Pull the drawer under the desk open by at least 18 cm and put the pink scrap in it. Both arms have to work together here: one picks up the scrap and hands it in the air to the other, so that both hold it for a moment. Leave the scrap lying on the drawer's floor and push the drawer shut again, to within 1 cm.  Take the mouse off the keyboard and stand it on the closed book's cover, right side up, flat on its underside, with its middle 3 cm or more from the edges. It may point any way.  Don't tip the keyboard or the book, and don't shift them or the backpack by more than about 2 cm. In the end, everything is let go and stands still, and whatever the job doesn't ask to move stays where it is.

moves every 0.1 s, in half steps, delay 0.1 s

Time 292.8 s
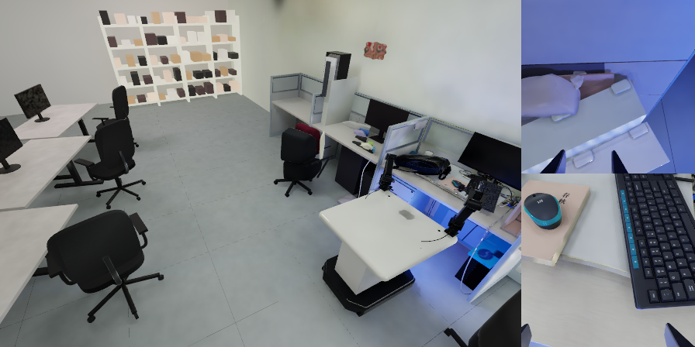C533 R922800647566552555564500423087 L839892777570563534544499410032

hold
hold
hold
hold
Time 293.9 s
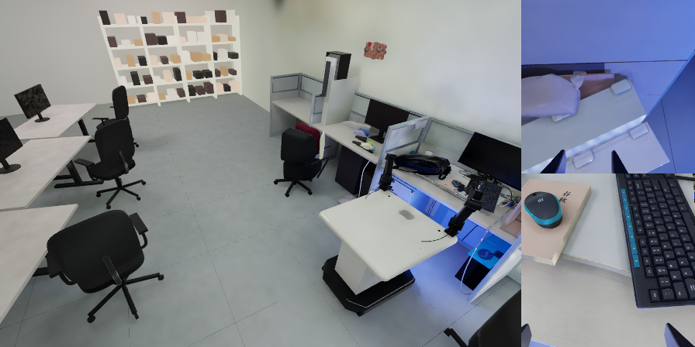C533 R922800647565552555564500423087 L839892777570563534544499410032

done
